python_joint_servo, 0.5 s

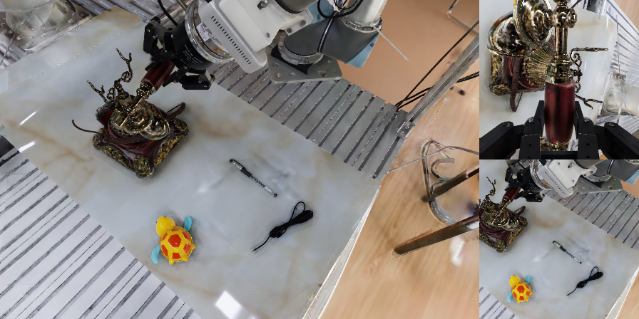R joints 8 -93 98 -102 -133 -9, 504 -50 271, 19 -66 -73, 21 -70 68, 34. Camera 732 300 656, -40 -28 -87, -62 78 3
arm.servo_j([0.145, -1.630, 1.716, -1.777, -2.313, -0.149])
arm.gripper.move(0.034)

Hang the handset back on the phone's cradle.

arm.servo_j([0.063, -1.556, 1.850, -2.194, -2.548, -0.358])
arm.gripper.move(0.000)
